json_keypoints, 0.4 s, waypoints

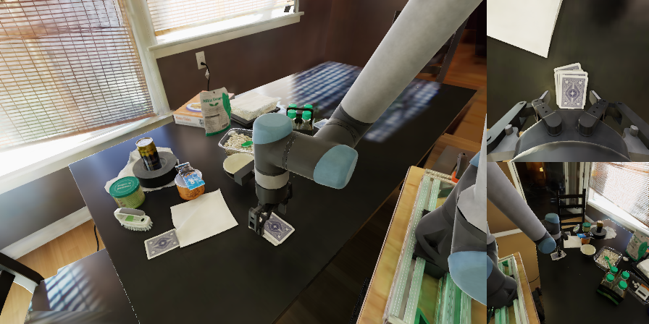R 371 130 38, 0 0 -100, -12 -99 0, 85. Camera 162 471 555, 51 -60 -62, -79 -60 -7
{"arm": {"points": [371.4, 130.4, 158.2, 377.6, 182.2, 38.0, 364.9, 78.0, 38.3]}}

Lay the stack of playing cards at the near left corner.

{"arm": {"points": [369.6, 126.3, 132.0, 376.0, 178.0, 11.9, 363.1, 73.9, 12.2]}}
